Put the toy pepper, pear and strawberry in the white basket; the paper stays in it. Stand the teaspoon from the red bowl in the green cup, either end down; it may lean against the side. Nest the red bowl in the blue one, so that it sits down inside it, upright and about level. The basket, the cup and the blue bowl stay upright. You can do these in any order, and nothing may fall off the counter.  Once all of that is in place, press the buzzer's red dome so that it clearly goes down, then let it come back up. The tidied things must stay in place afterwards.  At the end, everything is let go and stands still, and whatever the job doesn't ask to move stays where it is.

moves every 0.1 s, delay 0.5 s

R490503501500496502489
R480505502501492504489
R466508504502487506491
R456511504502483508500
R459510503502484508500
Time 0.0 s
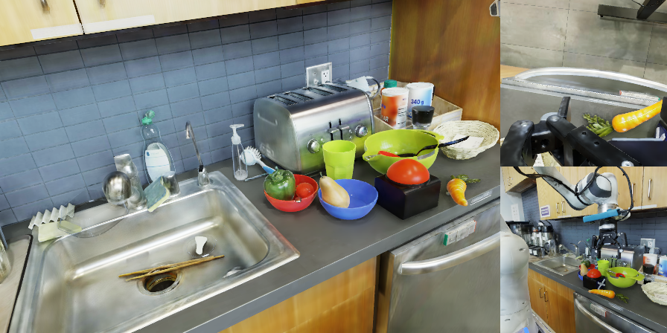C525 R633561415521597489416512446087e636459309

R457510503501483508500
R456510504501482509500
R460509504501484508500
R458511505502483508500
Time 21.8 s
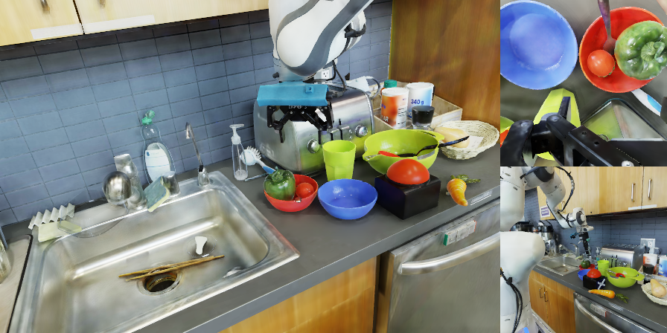C525 R519580439505598517407498536087e591470347

R479508499
R480508499
R481508499
R481508498
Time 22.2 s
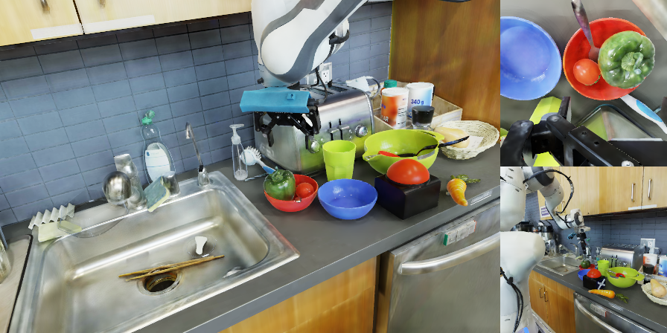C525 R512581438506598518408498539087e586472347

R481508498
R484508498
R486508499
R488507500
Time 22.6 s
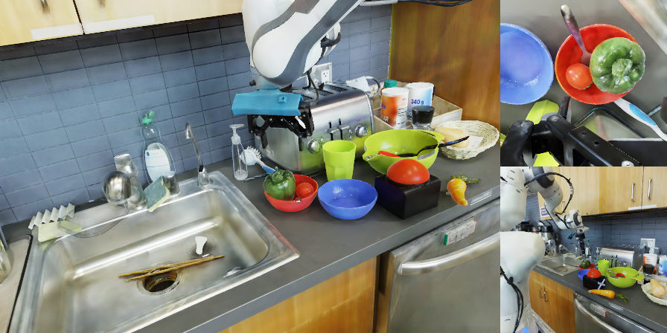C525 R508582438506598519408498539087e584474347

R489507500
R490507500
R490507500
R491506500
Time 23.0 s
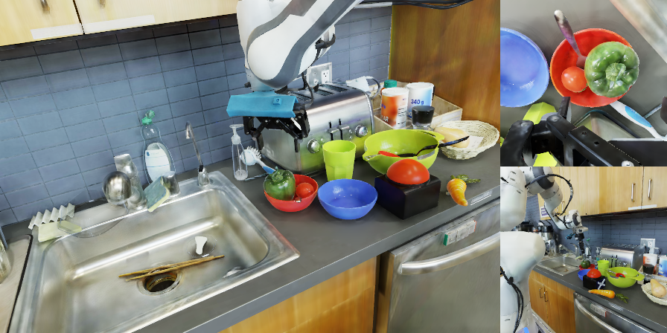C525 R506582437506598519408498539087e583474348

R493505500
R496503501
hold
R501498501
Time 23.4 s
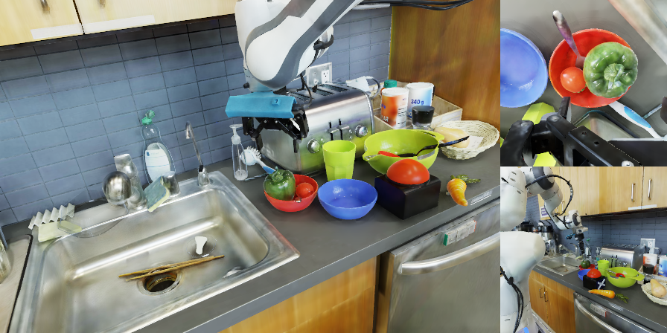C525 R505583437507598519408499539087e582475348

R502497501
R503498500
R503498500
R502499499
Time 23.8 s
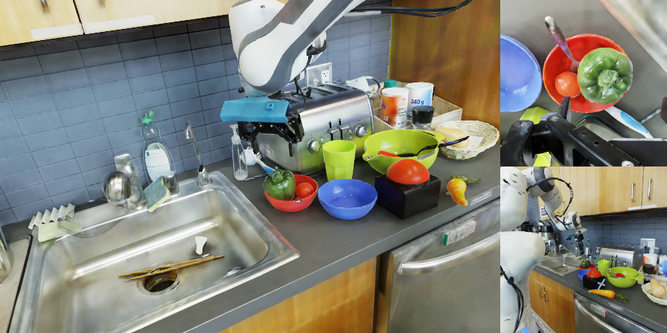C525 R503585437507598518408499539087e580477348

R502499498
R501499498
R501499498
R501499498
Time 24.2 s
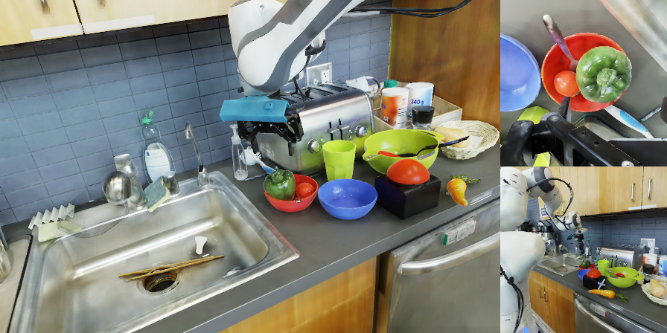C525 R503584438507598519408499539087e580477348

R501499498
R501499498
R502499498
R502499498
R502500498
R502500498
R501501499
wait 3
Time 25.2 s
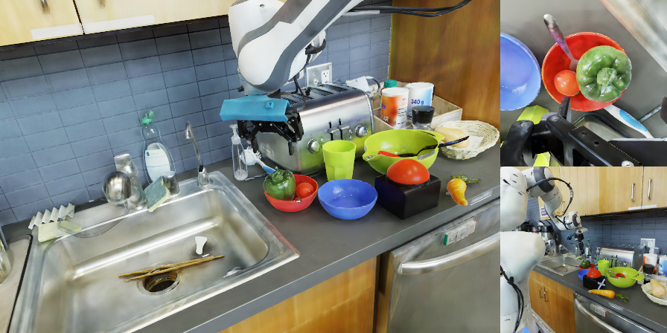C525 R503584437507598518408499538087e580477348

hold
hold
R500512502
R501524503
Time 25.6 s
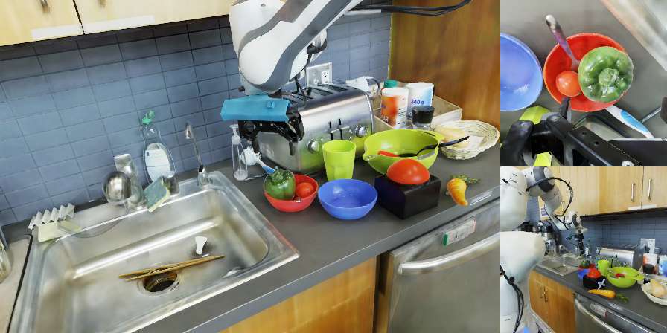C525 R503584437507598518408500539087e580477348

R501536505
R499545509
R497537510
R497536512
R496533513
R496531512
R495525511
R495523509
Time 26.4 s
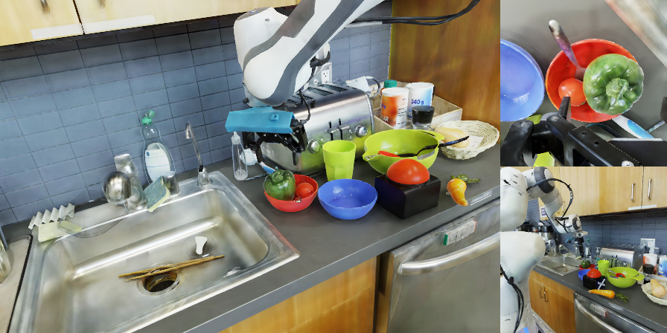C525 R505592436508598517408500539087e578478349

R494520508
R493519508
R494519508
R494518508
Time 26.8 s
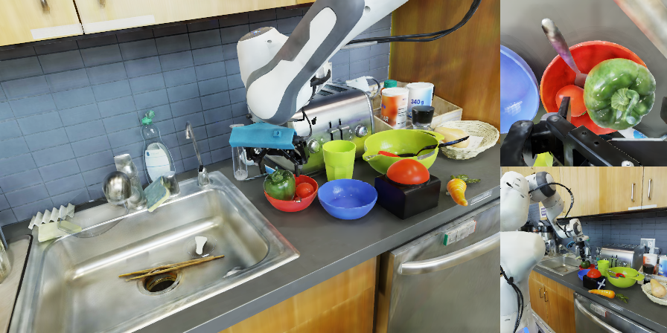C525 R506600438508598518408501539087e575481350

R494518508
R494518508
R495519507
R495518507
